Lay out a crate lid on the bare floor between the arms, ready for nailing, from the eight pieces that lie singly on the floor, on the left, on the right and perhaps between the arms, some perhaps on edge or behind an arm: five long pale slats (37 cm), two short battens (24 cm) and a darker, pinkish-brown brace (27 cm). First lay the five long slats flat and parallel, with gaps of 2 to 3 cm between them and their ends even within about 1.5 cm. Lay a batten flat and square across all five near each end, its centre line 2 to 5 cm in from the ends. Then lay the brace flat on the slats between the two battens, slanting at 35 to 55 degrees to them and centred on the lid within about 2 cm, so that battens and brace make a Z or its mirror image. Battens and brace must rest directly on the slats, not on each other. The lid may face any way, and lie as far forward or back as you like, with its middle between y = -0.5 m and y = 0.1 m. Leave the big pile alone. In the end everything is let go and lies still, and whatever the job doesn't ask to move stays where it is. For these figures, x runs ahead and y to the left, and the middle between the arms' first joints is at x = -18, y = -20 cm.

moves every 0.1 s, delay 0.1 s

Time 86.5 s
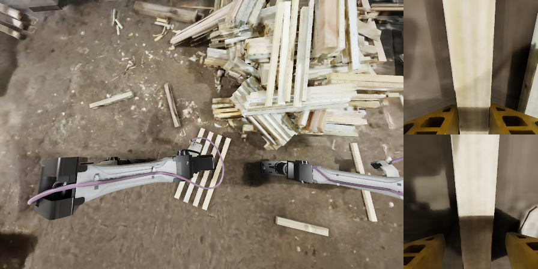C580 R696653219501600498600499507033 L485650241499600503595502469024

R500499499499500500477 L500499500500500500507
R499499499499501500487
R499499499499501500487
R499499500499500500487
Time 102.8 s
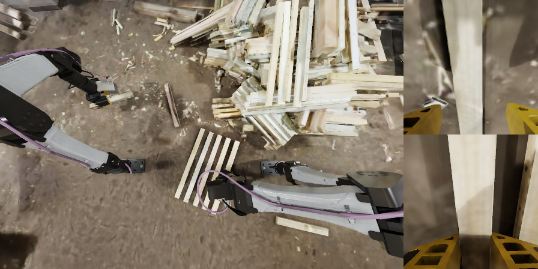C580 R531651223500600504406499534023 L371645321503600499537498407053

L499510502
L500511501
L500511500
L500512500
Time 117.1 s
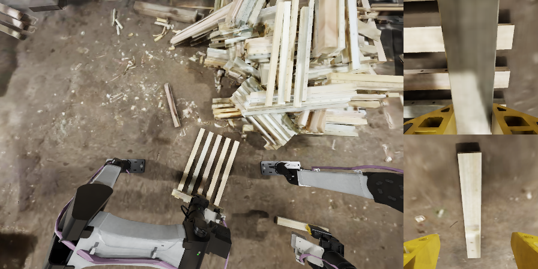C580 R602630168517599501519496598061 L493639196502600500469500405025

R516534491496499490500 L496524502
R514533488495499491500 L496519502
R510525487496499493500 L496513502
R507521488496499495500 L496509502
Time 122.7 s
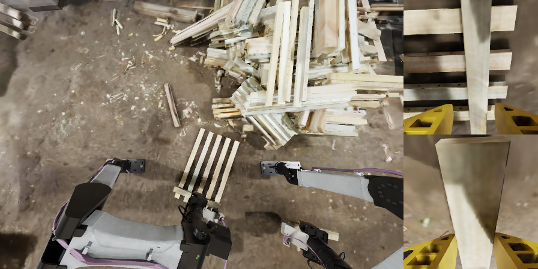C580 R604639169527596500518494598030 L490634198498600501468501405034

R499487496496499500490 L504487500499500496500
R499487496496499500490 L504488500499500496500
R499488496497500500490 L504488500499500496500
R499488496497499500490 L504488500499500496500
R499488496497499500490 L504489500499500497500
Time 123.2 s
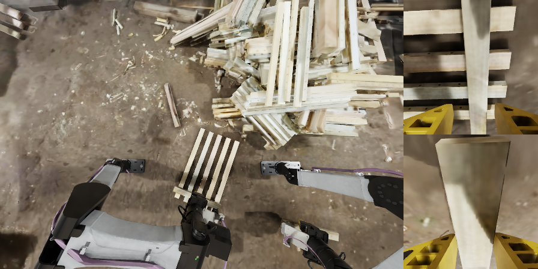C580 R604639169527596500518495598030 L490633198499600501468501405034

R499488496497500500490 L503489500499500497500
R499488496496499500490 L504489500499500497500
R499488496496499500490 L504489500499500497500
R499488496496500500490 L504489500499500497500
R499488496496500500490 L504489500499500497500
R499488496496499500490 L504489500499500497500
R499488496496499500490 L504490500499500497500
R499488496497499500490 L502492501
R499488496497500500490 L501495501
R499488496496500500490
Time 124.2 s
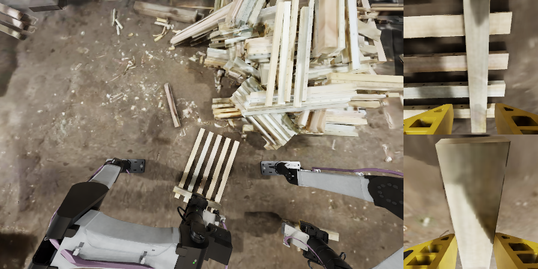C580 R604639169527596500518495598030 L491631198501600500468501405034

R499488496496499500490
R499488496497499500490
R495483498497500500490 L499496505500499500528
R491479500497500500490 L498491509500498500528
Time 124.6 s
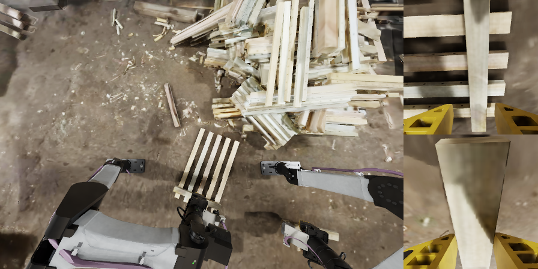C580 R604639169527596500518494598030 L491631198501600500468501405046

R483473505497500501490 L494485517500495500516
R478470510497499502490 L491481523500492500500
R472471517498499503490 L486481529500487500500
R468474524500498504490 L480486534500483502500
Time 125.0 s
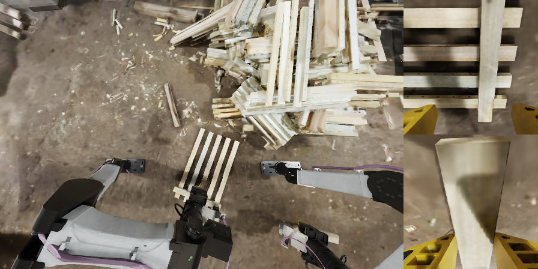C580 R598634170527596498521496598030 L490624204504600499475500403061

R466478529502498504490 L474493536501479504500
R466481531503498505490 L473497536500476504500
R466484532502497505490 L471500534500474504500
R466485532501496505490 L471501534500473503500
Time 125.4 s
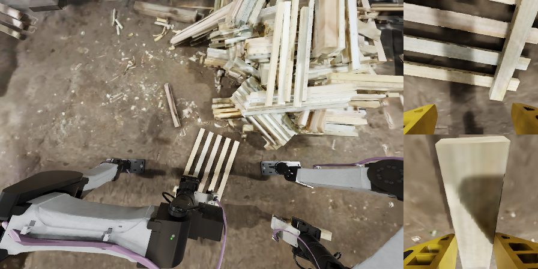C580 R587631178525597500525493596030 L483620217503600500496500400061

R467487534500496505490 L471501532499472502500
R469488536501495504490 L472502532499472501500
R471489538501494504490 L474503532499473500500
R473491540502494503490 L476504532499474500500
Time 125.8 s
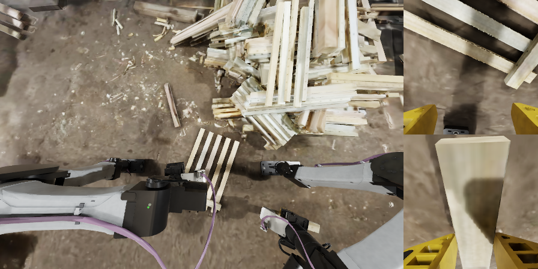C580 R575628187523597498528495596030 L474617229503600501523500403061

R474490540502494502490 L477504532499475499500
R475489540502494502490 L477505532499477499500
R474487538502493502490 L477504532499477499500
R473485536501493502490 L478504532499478500500
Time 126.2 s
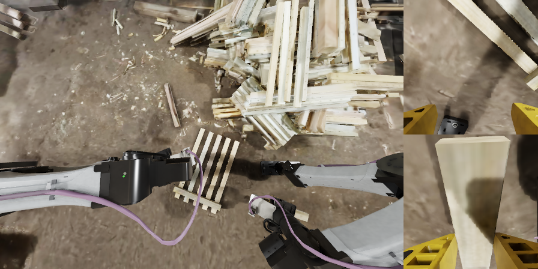C580 R566628199522597499530494595030 L467616241505600502547500412061

R470483533501493502490 L481504533499477500500
R469483532501494501490 L482504534498476501500
R468484530502494500490 L485503535498475502500
R468484530501494500490 L487503535498474502500
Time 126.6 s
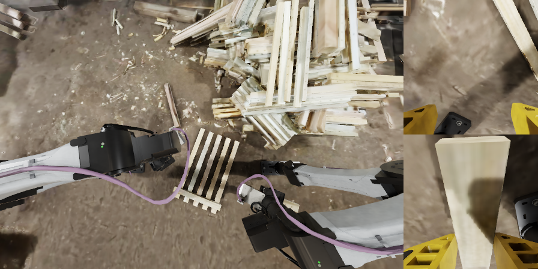C580 R555625208521598498531495595030 L461614254507600504568498426061

R468485529501494500490 L492501534498474502500
R469485530501495500490 L497499536498474502500
R469486530501495500490 L502499538497474502500
R469487530501495500490 L504502539497474503500
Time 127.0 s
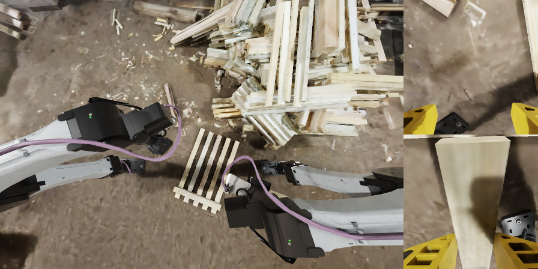C580 R543622217521598497531496595030 L459612267506600506585498447061

R470489531501496499490 L503505539496474504500
R471491531501496499490 L504506539496474504500
R472493532501496499490 L503507540496475503500
R473494533501497499490 L502509540496475503500
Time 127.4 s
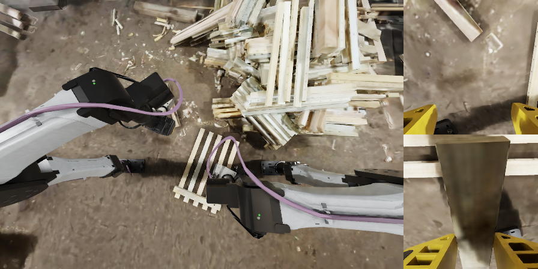C580 R531622226522598496532496595030 L460611282504600506596498471061

R474495534500497499490 L500511539496476503500
R475497534500497499490 L500513539496476503500
R477499535500497499490 L498516539495476503500
R479500535500497499490 L497518539495477503500
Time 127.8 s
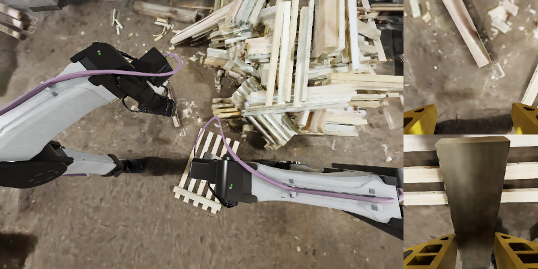C580 R521623236522598495533497594030 L460611296503600506600498495061

R480502536500497499490 L496521539495477503500
R481504537500497498490 L495523537495478503500
R483506538500497498490 L495525533495480503500
R485508538500498498490 L495526529495482503500
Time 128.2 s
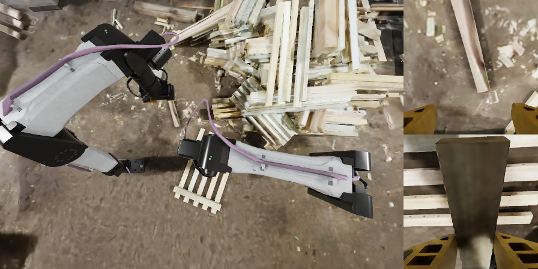C580 R513627247522597494534498594030 L457615310501600505599498516061

R488510538500498498490 L496526523496485503500
R490510535500498498490 L497525517496487502500
R495506525500497498490 L499522511497491502500
R498505521500497497490 L500521508497493502500
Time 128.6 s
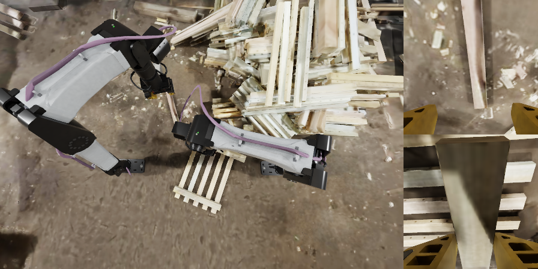C580 R508633258523597492536499593030 L455619316499600503596500528061

R499503518500497498490 L502521507497495501500
R498503518 L501522506497496502500
R501504517500498498490 L501520505497497502500
R501504515 L502519503497497502500
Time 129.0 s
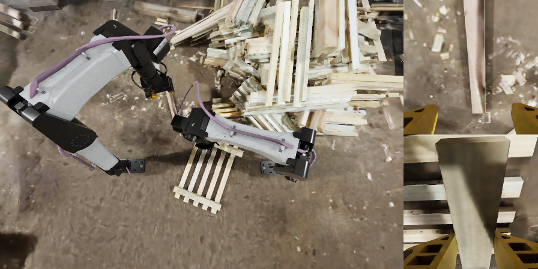C580 R507636263524597492535499594030 L455620318499600503595500531061

R501503513500498498490 L501518501497498502500
R500501511 L501518501497498502500
R500499509 L501518500497498502500
R502499507500499498490 L500518500496498502500
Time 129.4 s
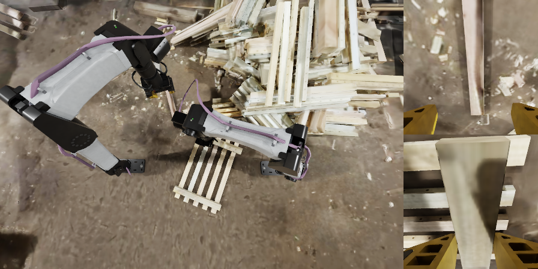C580 R507638265525596491535500594030 L455620318500600504595499531061

R503501507 L500518499496498503500
R503502507 L500518499496498503500
R504501506 L500518499496498503500
R503499505 L500518499496498503500
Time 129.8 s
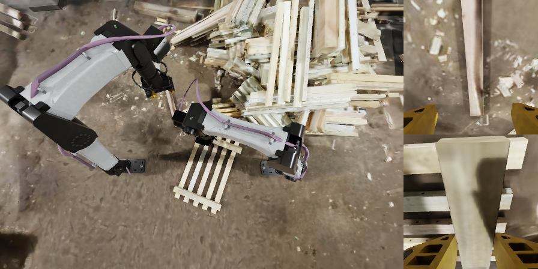C580 R507639266526596491535500594030 L455620318500600504595499531061

R503499504 L500518499496498503500
R503499504 L500518499496498503500
R503499504 L500516499496498502500
R503499503 L500511498497499502500
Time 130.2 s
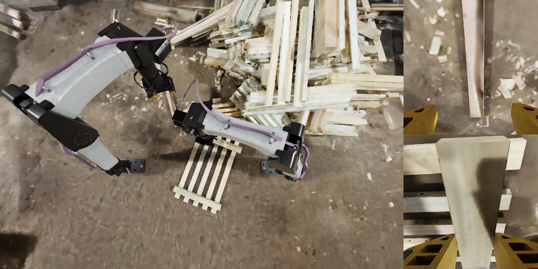C580 R507639266525596491535500594030 L455623319498600502595501532061

R503499503 L499505498
R503499503 L499502498
R503499503 L500502498
R503499503 L500502498
R503499503 L500502498
R503499503 L499502499
R503499503 L499502499
R503499503 L500502499
R503499502 L500502498
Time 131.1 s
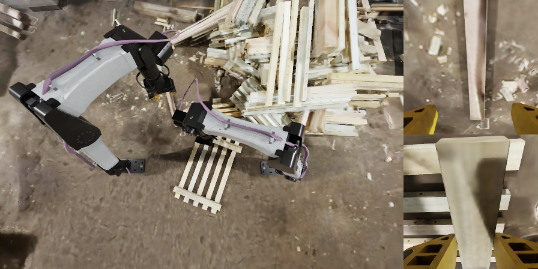C580 R507639267526596491534499594030 L455624319498600501594502533061

R502499501 L500502498
L499502499
R501499499 L499502499
R501499499 L499502499
R501498499 L500502498
R501498499 L500502498
R501498499 L500502498
R501498499 L499502499
R501498499
R501498499
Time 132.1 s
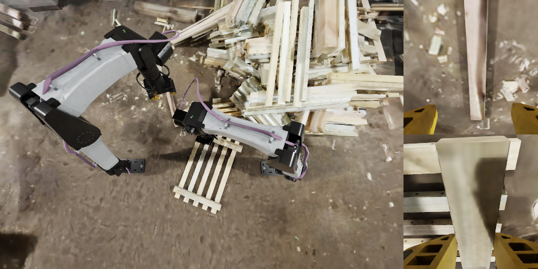C580 R508639267526596491534499594030 L455624318498600501594502533061

hold
hold
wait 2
R499507502 L501508500500500500496
R500515503 L503515501
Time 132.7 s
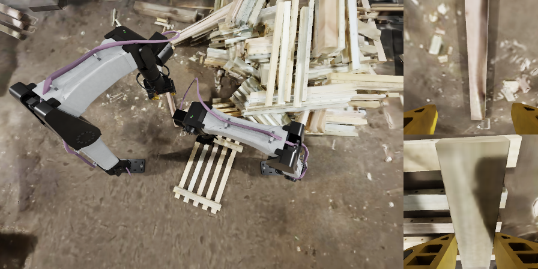C580 R508639267527596491534499594030 L455625318497600500594502533060

R500521503 L504526503
R501526503 L506532505
R499524503 L506536507
R498520502 L506535507502499498500
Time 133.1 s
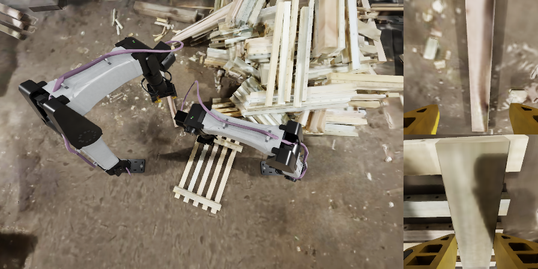C580 R509644267528596491534499594030 L455635318496600498594504533058

R497514502 L506524508503499498500
R498510502 L506519508504499497500
R498507502 L506515507504499497500
R499507501 L505515505503499498500
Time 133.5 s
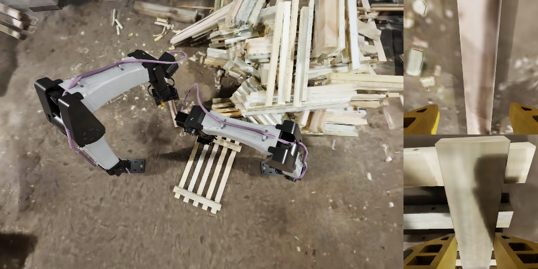C580 R508646267527596491534499594030 L455643319497600499594503534058

R500506501 L504510505
R500506501 L504509504
R500506501 L504508503
R500506501 L503509502
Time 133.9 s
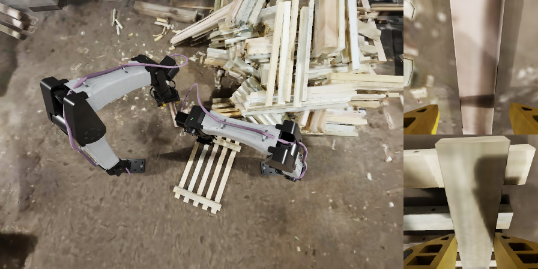C580 R508646267527596491534499594030 L456647319497600500594503534058

R500506501 L502508502
R501506500 L502508501
R501504500 L502508501
L502506501
